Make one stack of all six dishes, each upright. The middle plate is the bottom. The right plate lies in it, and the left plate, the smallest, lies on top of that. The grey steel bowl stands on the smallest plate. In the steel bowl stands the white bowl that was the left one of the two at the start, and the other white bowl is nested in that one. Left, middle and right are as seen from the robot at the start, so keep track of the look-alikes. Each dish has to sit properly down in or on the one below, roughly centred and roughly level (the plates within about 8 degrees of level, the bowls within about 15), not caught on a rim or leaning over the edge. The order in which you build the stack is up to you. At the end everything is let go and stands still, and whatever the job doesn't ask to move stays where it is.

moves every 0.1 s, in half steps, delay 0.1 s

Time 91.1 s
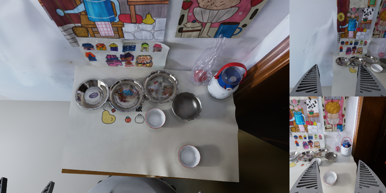C571 R547631229508542591600498491120e518581069 L421628240508534594600497493119e426582073 E500544

B516515500
B516515500
B512511500
B509508500
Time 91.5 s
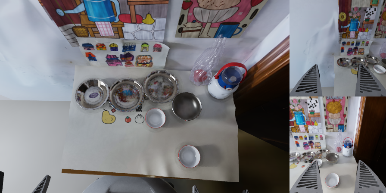C571 R543631232508542591600498491120e515581072 L418628244508534594600497493119e423582076 E500544

B505505500
hold
hold
hold
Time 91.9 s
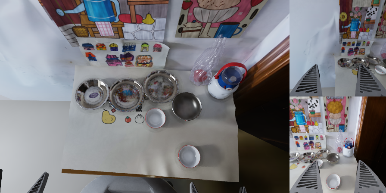C571 R542631233508542591600498491120e514582074 L417628245508534594600497493119e421584078 E500544

hold
R491510514500498498460 L501512516498512498460
R481518529498494496460 L502522532498526494460
R466532552496490490460 L503538558493528488460e399610571
R457540570495486484460 L504546580491524484460e387620599
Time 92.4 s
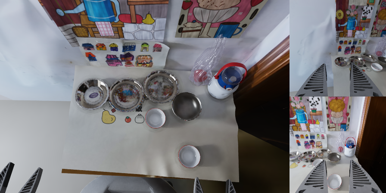C571 R539636238507543590600495495065e518590078 L417633249521536591598492480066e413595087 E500544

R446546591495480478460 L505560600485518481460
R439550603493476472481 L501566612481512473479
R437552609491474468500 L500566620477504469494
R441550611492472464500 L496566622475498469500
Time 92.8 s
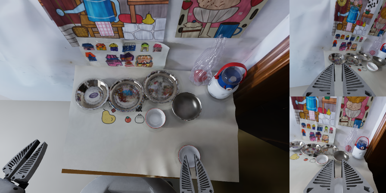C571 R526648255500549587597479512021e530611095 L418648269536543582592471475021e399617112 E500544

R443548611492470462500 L494564622476492467500
R445548611490470462500 L494564620476488465500
R447548615490472462500 L498566618478486465500
R451544616492474462500 L498566618480486467500
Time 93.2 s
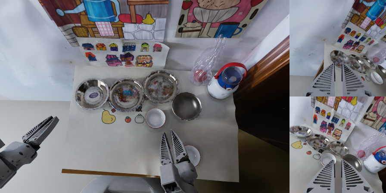C571 R512662274494558582584459535021e542625125 L416663292541548577584447488021e398627142 E500544

R456542618494476466500 L499558606485486473500
R458542620495478468500 L500550594489488478500
R463536608497484474500 L499536570493490486500
R469524598499488480500 L496526552496492492500
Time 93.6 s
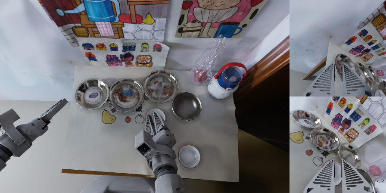C571 R501675293494564577566445551021e546628153 L416674310543548577575434500021e400628161 E500544

R471518573499492486500 L497514528498496496500e491494520
R481508557500496492500 L496504510e486496505
R489500531 L496502500
R497496514 L498504498
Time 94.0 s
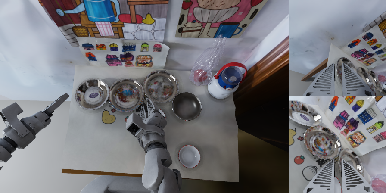C571 R497678304495565576561442554021e543627166 L416675313542548577573432502021e400627165 E500544

R500498504
hold
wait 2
R505514516 L515518511
R509530530 L529532521
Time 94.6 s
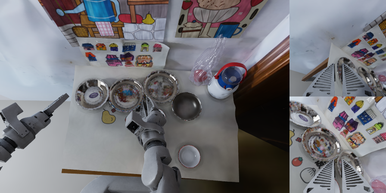C571 R497679305495565576560442554021e542627167 L417676314542548577573432502021e400627166 E500544

R510536534 L533538526
R510534534 L531538527
R507526526 L523528521
R507518518 L515520515
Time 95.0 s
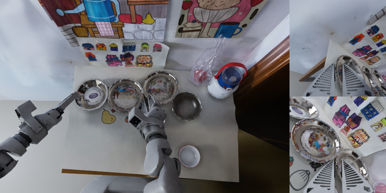C571 R498685311495565576560441554021e540626170 L423683318542548577573432502021e402627169 E500544

R502512506500500500480 L506510510500500502479
R500506502500500500480 L502504506500500502479
R500502502500500500492 L498502502500500500492
R500504500498500500493 L498504500498500500492
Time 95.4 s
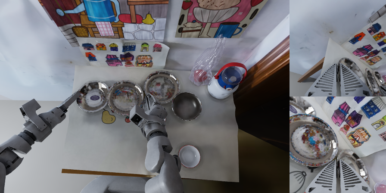C571 R499687312495564576560441554009e540626171 L424684320542548577573432502008e402627170 E500544

R500504498498500500493 L498504500498500502492
R500504498 L498506498
R500504498 L498506498
R500504498 L498506498
R500504498 L498506498
L498506498
L498506498
L498506498
L498506498
L496506498
L498506498
R498488500 L494492500505500514493
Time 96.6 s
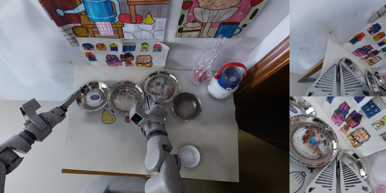C571 R499687313495565576560441554008e540626171 L425684320542548577573432502008e402627169 E500544

R494472502 L490478502511502527493
R486444501502494502493 L480476501513502527493
R482420499506490502493 L474480501509500522493
R453424484506482502493 L472488501505498512493
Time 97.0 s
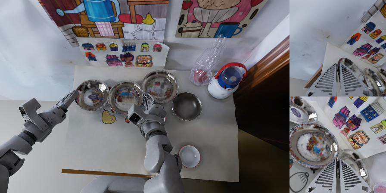C571 R496679310491566575559443557009e542625172 L422680320535549580584445497007e402628167 E500544

R422436470506474504493 L474490501
R404462464506470504493 L474474501502500490493
R396488461506468504493 L478458503501500480493
R406504464506474504493 L484454505501500478493
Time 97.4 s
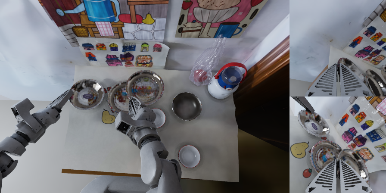C571 R477674301474565572548444568009e546625170 L417677320536547580581442497007e400627166 E500544

R422508470506480504493 L488458505499500478494
R443506479504488504493 L494474502499500486494
R459500488504494502493 L502486504
R478494499 L506492502
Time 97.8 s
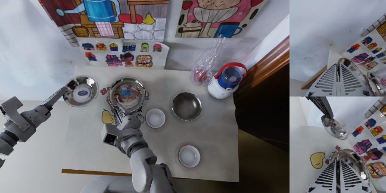C571 R464677295466564569542444572008e546626169 L414672320540545580576435498007e399627168 E500544

R492490506 L504494502
R500488510 L504494502
R500488510 L504492502
R500488510 L502494502
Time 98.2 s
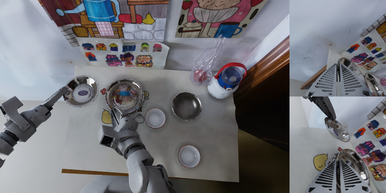C571 R464677295466563570542444571008e545626168 L415672321540544580576435498007e399627168 E500544

R500490506
R500494504
R500496502
hold
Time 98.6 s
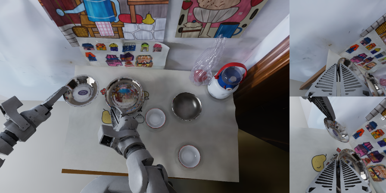C571 R463676295466562570542443571008e545626168 L415671321541544580575434498007e399627168 E500544

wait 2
R506516500
R510532500504500500493
R510536498
R506530496
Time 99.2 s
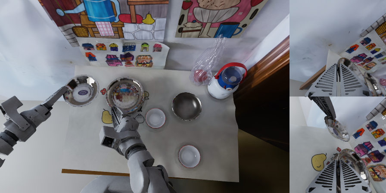C571 R464680295465561571542442570008e545626166 L415671321541544580575434498007e399627168 E500544

R504516500
R502508500
hold
hold
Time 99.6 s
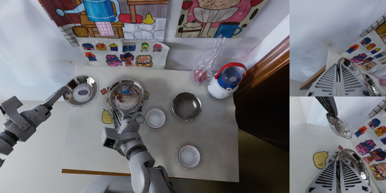C571 R465682295466561571542442570008e545627165 L415671321541544580575434498007e399627168 E500544

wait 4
R500496500500500500514
R498490500500500500514
R503478488500500500512
R509470478
R547476472494500500507 L514500499
